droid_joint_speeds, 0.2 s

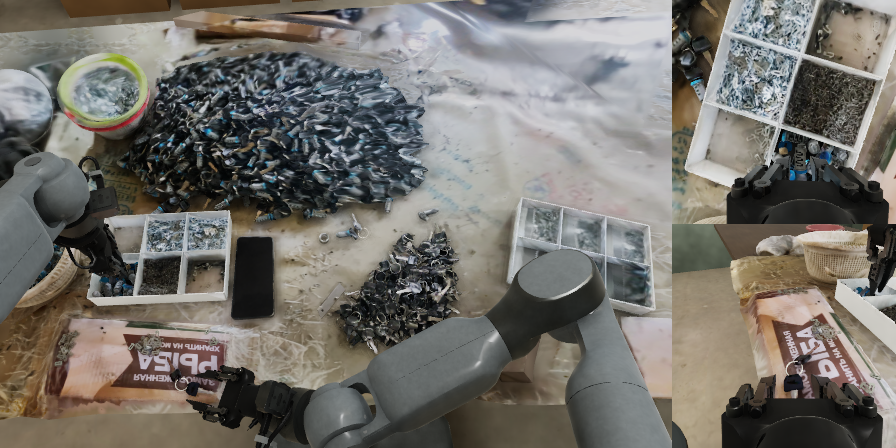R joints 3 76 -82 112 76 -11 39, 292 288 37, 30 79 -53, 94 -35 1, 42. L joints 137 37 -83 -71 -24 24 66, 524 429 51, 0 0 -100, -97 -25 0, 24. Camera 127 61 931, 46 -5 -89, -11 -99 0

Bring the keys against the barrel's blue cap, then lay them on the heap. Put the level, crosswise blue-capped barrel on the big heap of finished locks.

[-0.12, -0.01, 0.07, -0.05, -0.08, -0.06, -0.03, 0.53, 0.05, 0.01, 0.00, 0.03, -0.01, -0.01, -0.04, 0.75]
